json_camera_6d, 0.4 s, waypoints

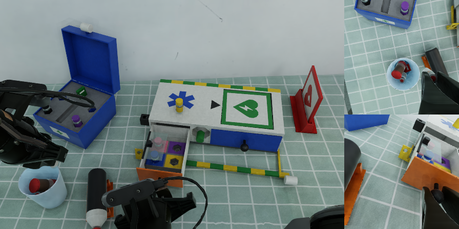R -28 143 565, 3 -35 93, 93 -34 -16, 18. L -215 72 492, 14 39 91, 96 16 -22, 14. Camera 557, -4 -66 -75
{"right": {"position": [-0.028, 0.143, 0.565], "rotation": [-0.373, -0.872, -0.318, 0.927, -0.339, -0.158], "gripper": 0.018}, "left": {"position": [-0.215, 0.072, 0.492], "rotation": [0.231, -0.907, 0.352, 0.963, 0.161, -0.217], "gripper": 0.014}}

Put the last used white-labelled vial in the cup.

{"right": {"position": [-0.028, 0.142, 0.565], "rotation": [-0.373, -0.872, -0.319, 0.928, -0.338, -0.159], "gripper": 0.000}, "left": {"position": [-0.236, 0.089, 0.495], "rotation": [0.242, -0.906, 0.348, 0.961, 0.174, -0.217], "gripper": 0.000}}
